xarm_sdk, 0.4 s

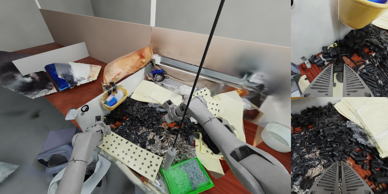R 606 -105 117, 42 27 -86, 54 -84 0, 5. L 570 317 75, 64 16 -75, 25 -97 0, 29. Base. Camera 61 27 826, 75 -1 -66, 0 -100 1
right.set_servo_cartesian([605.8, -105.2, 117.3, -179.9, -30.2, 32.3])
right.set_gripper_position(33)
left.set_servo_cartesian([570.1, 317.2, 75.4, 179.7, -41.7, 14.6])
left.set_gripper_position(204)
base.move(0.0, 0.0, 0.0)

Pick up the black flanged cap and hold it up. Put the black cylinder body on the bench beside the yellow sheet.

right.set_servo_cartesian([561.4, -59.7, 132.2, -179.4, -29.4, 47.1])
right.set_gripper_position(0)
left.set_servo_cartesian([549.6, 398.4, 52.8, 179.9, -41.3, 11.4])
left.set_gripper_position(125)
base.move(0.0, 0.1, 0.0)
